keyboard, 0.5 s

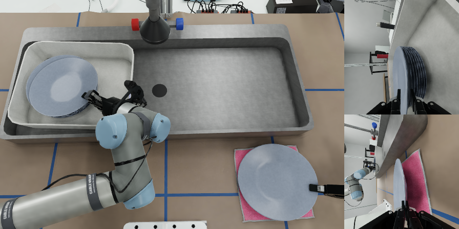R 462 738 31, -88 43 18, 43 90 -8, 4. L -273 688 318, -81 37 46, 32 93 -18, 24. Camera 801, 1 94 35, 100 -2 0

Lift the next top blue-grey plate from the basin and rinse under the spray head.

R> x4 L> x1
